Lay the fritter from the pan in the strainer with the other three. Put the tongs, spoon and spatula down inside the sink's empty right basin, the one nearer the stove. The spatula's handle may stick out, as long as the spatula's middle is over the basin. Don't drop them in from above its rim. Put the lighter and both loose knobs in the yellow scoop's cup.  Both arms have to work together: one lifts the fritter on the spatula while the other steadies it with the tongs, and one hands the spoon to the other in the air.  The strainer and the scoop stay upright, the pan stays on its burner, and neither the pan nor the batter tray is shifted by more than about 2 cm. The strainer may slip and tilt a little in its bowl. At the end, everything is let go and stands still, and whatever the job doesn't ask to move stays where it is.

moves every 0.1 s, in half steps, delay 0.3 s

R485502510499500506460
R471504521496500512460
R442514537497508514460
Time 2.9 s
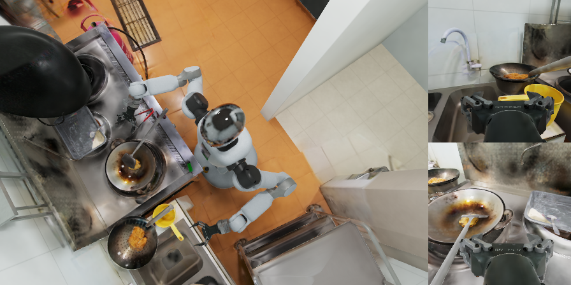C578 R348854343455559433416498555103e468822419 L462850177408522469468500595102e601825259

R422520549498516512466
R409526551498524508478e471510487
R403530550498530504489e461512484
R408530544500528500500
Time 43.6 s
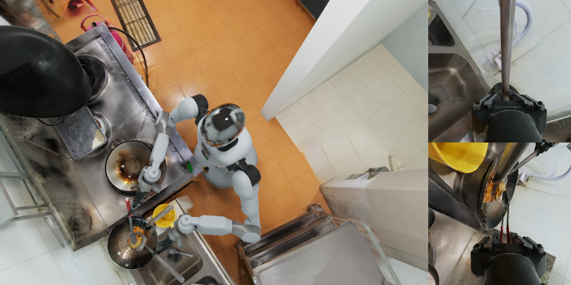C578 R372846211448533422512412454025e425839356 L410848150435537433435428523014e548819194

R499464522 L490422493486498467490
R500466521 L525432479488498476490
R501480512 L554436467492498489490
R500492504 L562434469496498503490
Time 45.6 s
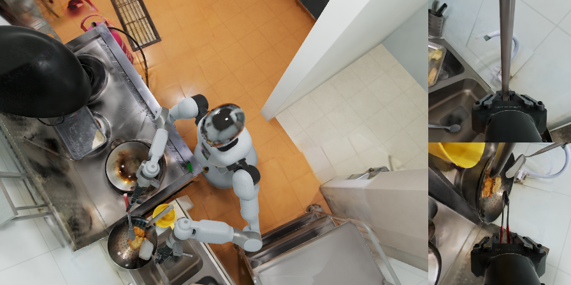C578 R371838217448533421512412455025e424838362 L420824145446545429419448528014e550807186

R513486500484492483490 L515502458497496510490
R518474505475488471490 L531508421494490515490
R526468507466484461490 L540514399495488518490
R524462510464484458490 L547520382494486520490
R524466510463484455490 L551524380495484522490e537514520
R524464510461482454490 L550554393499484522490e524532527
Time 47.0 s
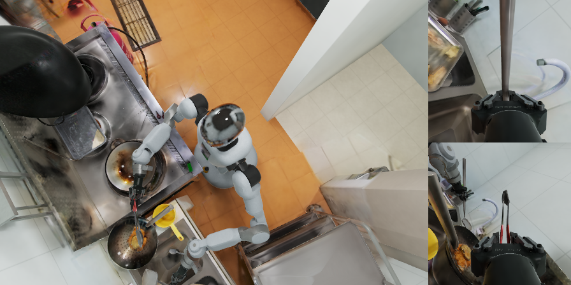C578 R387816221496486401436425513025e440846367 L438856105451530418441419505014e561820198

R523474503478478448490 L518632512523492508490
R520474504482478445490 L518636514524492506490
R519476503485478444490e506502497 L520634513524492506490e467542544
R517476502486476445490e499500502 L518618509518494505490e467538541
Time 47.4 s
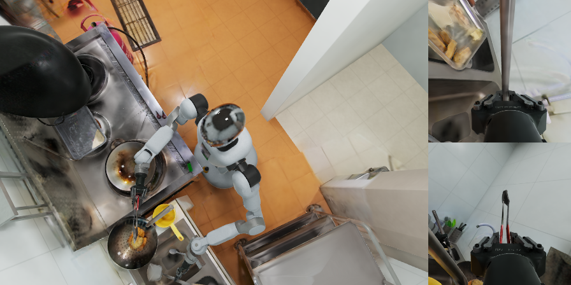C578 R392810222501468405410458513025e444848363 L441881107452539422448416490014e557830207

R521482500491474445490 L517604507513496505490
R518478500493472444490 L512588504508496502490
R520476501493472444490 L508574502
R514474503495472445490e500500504 L501560503
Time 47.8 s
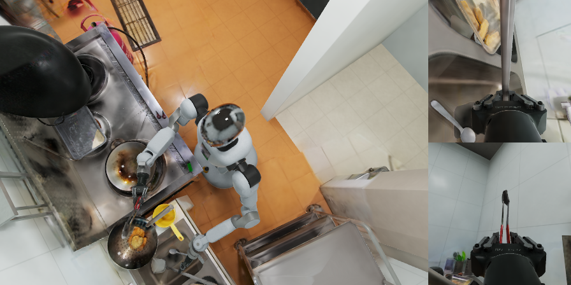C578 R394805223501458409400500499025e446849362 L444904109453547425452415477014e550837213

R517474502495472445490e496498507 L504556505
R518476500496472448490 L503534504503500499528
R518474500495474450490 L502514505503502499528
R512480502496480461490 L498502504500502500523
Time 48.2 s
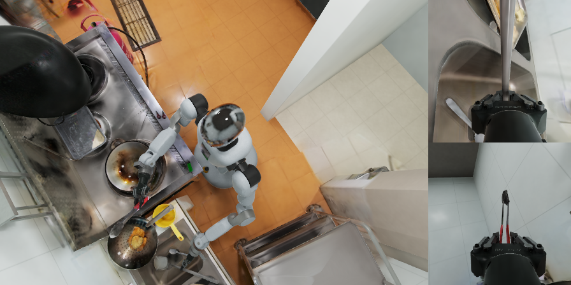C578 R396801224500454411411540479025e448850361 L445916109454547425453415476014e545840216

R510484503496486473490e495498509 L500502504500500500507
R505492503498492487490e487494511 L499506506
R510500498 L498506508
R505496498 L499506506
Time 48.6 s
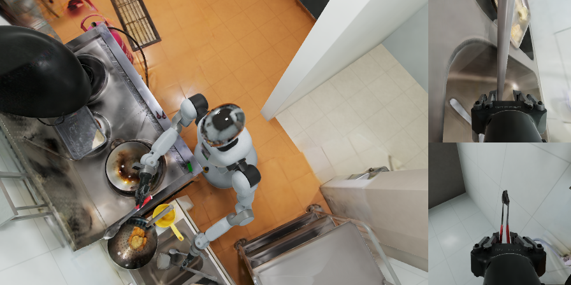C578 R398798224499451413431564466025e450850361 L445917109454548425453415476040e544840216

R504498497 L500504504
R504498497 L501502503
hold
hold
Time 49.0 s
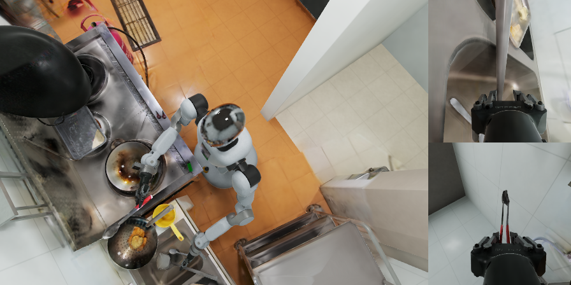C578 R398797224500452413432564465025e449850363 L445917109454548425453416475040e544840216

hold
hold
L509486516
L521470532
L514434546489512499500
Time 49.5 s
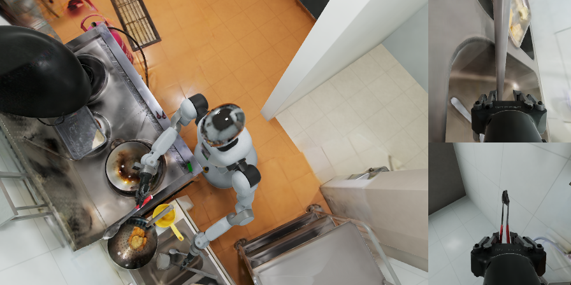C578 R399797224500451413432564464025e448849362 L445917109454548425452416475040e546840216

L499402552480524499500
L476398544471534498510
L461406534465538497510
L456416527465538497507e532476483
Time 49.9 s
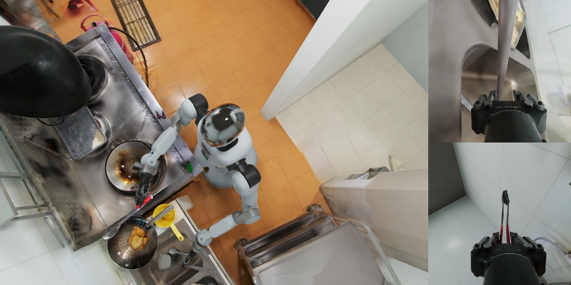C578 R399797224500451413432564464025e448849362 L448907118449545426449415484040e557838217

L458422523465538497500e524476481
L460420524466538500500
L462416525464540499500
L459410542466540504500
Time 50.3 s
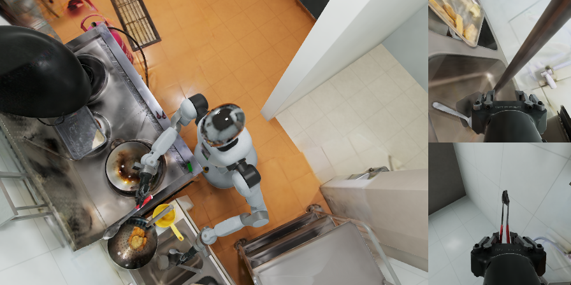C578 R399797224500451413432564464025e448849362 L439889124430528434448417519049e566832213

L457402552469538511500
L458402566475536516500
L460400574478534520500
L465402583484532526500e502506508
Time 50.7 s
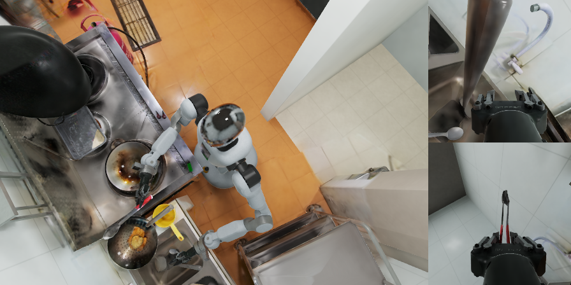C578 R399797224500451413432564464025e448849362 L431870132413510452462424553049e570826208

L466406589489528528500e497516514
L471410589496524532500
L473408592498524533500
L475410593500524534500
